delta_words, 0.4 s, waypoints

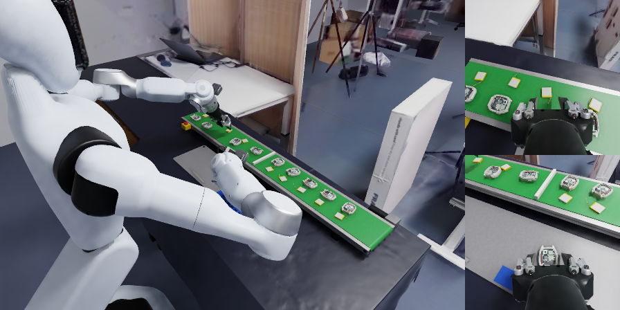R 56 833 922, 25 82 52, 90 0 -44, 59. L -27 764 1305, 32 82 47, 83 0 -56, 47. Camera 854, 0 58 82, 100 -1 0

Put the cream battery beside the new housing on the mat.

R right 5 up 44 near 8 tipaway 0 open 1 L right 10 down 18 away 18 tipaway 0 close 1
